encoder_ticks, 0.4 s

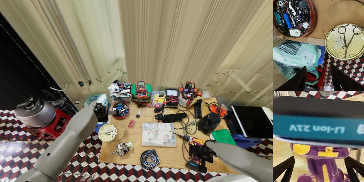R joints -11 -59 63 95 64 21 49, 321 -321 35, 0 0 -100, 34 94 0, 90. L joints 9 37 -27 -92 -50 24 68, 543 291 161, 25 0 -97, -97 -2 -25, 43. Torso joints -275. Base. Camera 159 63 936, 62 1 -79, 0 -100 -2
1921,1382,2759,3133,2773,2289,2610,90,2153,2473,1736,1004,1479,2320,2825,43,-275,0,0,2048

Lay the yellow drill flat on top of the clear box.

1921,1382,2759,3133,2773,2289,2610,90,2151,2473,1736,1003,1481,2321,2825,44,-275,0,0,2048
